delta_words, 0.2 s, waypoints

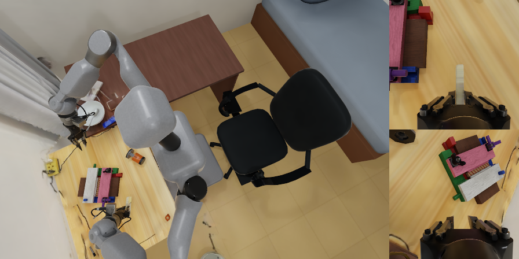R -633 1054 230, -8 86 -50, -41 -49 -77, 27. L -384 1167 -90, 0 97 26, 100 0 0, 14. Camera 1188, 0 95 31, 100 0 0

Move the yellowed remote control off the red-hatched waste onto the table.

R tipaway 0 close 1 L near 1 tipaway 0 open 15
